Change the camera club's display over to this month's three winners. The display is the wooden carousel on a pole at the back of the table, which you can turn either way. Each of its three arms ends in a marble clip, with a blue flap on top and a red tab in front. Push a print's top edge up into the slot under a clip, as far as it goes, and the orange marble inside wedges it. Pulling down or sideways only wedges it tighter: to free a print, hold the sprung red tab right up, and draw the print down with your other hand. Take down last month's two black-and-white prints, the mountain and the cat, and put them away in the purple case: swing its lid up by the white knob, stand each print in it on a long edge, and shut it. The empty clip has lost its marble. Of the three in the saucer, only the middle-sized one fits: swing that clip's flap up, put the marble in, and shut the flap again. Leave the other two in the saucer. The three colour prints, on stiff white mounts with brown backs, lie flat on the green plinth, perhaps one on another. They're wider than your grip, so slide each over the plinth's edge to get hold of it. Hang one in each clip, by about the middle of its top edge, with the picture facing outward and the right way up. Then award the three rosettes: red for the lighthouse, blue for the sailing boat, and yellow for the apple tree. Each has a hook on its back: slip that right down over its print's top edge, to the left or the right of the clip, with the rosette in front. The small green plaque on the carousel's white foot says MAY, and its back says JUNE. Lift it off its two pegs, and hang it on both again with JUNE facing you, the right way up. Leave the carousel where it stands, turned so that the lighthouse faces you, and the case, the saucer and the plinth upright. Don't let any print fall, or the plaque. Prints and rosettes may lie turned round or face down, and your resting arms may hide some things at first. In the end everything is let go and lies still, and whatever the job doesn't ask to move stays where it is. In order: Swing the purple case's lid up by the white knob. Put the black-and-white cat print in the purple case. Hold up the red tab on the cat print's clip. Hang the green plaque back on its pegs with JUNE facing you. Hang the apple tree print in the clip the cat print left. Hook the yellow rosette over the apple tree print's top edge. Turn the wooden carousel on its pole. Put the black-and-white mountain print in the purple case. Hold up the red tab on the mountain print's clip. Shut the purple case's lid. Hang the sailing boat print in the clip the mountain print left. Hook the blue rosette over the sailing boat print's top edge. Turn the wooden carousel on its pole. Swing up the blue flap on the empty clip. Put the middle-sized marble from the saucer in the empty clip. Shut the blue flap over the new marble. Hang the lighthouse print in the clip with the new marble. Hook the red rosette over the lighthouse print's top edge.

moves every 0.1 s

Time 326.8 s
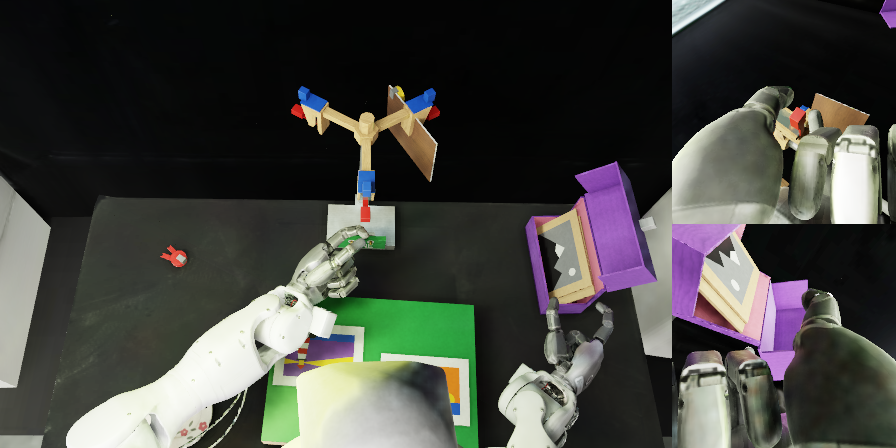C563 R612780341500517599403478504084e574766215 L512752366584450521524568570027e417742277

R500500500500500500514
hold
hold
hold
R502502500499499500500e504499499
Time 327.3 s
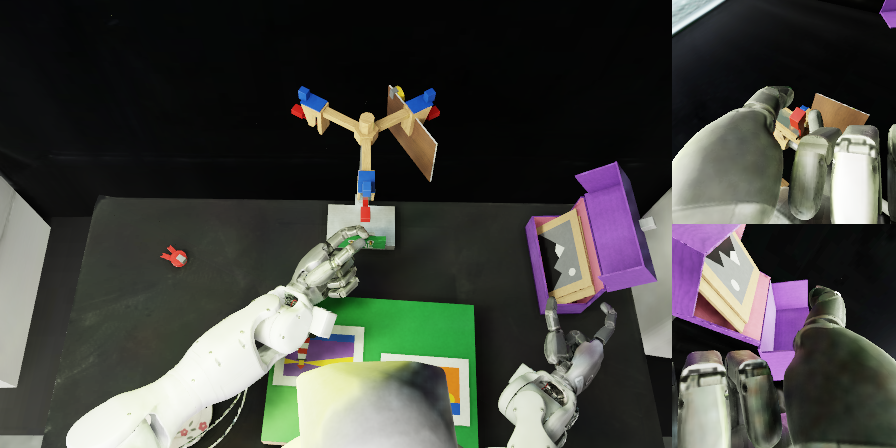C563 R612780341500517599403478504092e575766215 L512752366584450521524568570027e417742277

R508508501497496500500e513497499
R518515501494492499500e524494498
R527517501492489499500e535490498
R536514500491487500500e544485499
